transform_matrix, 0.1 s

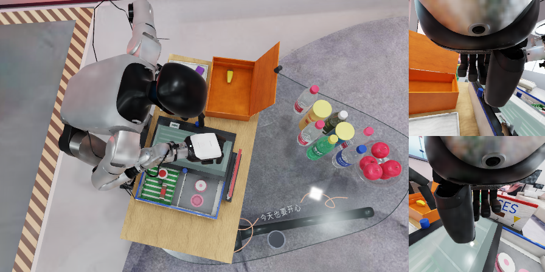R 214 -37 264, 9 6 -99, 86 49 11, 55, tips 7 77 204, -10 185 199, -14 78 131, -32 79 122, -52 87 115. L 138 59 281, 7 -69 -72, -84 35 -41, 55, tips -53 -80 191, -71 -187 184, -50 -79 119, -66 -79 108, -83 -83 96. Camera 234 -315 1457, -4 27 -96, 99 16 0
right matrix: -0.496 0.864 0.089 0.214 0.868 0.493 0.056 -0.037 0.004 0.105 -0.994 0.264; gripper: 0.055; thumb: 0.007 0.077 0.204; index: -0.010 0.185 0.199; middle: -0.014 0.078 0.131; ring: -0.032 0.079 0.122; little: -0.052 0.087 0.115
left matrix: -0.533 -0.843 0.068 0.138 -0.634 0.346 -0.692 0.059 0.560 -0.412 -0.719 0.281; gripper: 0.055; thumb: -0.053 -0.080 0.191; index: -0.071 -0.187 0.184; middle: -0.050 -0.079 0.119; ring: -0.066 -0.079 0.108; little: -0.083 -0.083 0.096

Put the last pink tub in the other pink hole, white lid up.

right matrix: -0.502 0.862 0.072 0.211 0.865 0.500 0.045 -0.038 0.003 0.085 -0.996 0.259; gripper: 0.018; thumb: 0.007 0.083 0.206; index: -0.010 0.175 0.199; little: -0.051 0.087 0.115
left matrix: -0.532 -0.844 0.067 0.138 -0.634 0.345 -0.692 0.059 0.561 -0.410 -0.719 0.281; gripper: 0.061; thumb: -0.054 -0.081 0.191
